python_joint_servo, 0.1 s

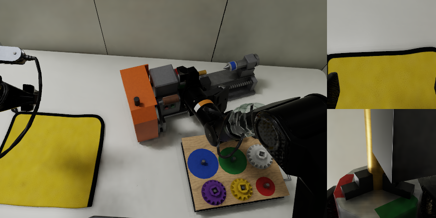R joints 26 123 -50 -1 -54 89, 466 -80 107, 87 41 -27, -26 -8 -96, 67. L joints -2 66 -44 0 35 0, 305 299 229, 58 0 -82, -2 -100 -1, 80. Camera 6 -54 708, 51 3 -86, 6 -100 0
right.servo_j([0.459, 2.145, -0.877, -0.013, -0.946, 1.554])
right.gripper.move(0.067)
left.servo_j([-0.043, 1.154, -0.760, -0.005, 0.608, 0.006])
left.gripper.move(0.080)

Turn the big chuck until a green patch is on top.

right.servo_j([0.456, 2.147, -0.884, -0.016, -0.933, 1.559])
right.gripper.move(0.064)
left.gripper.move(0.079)
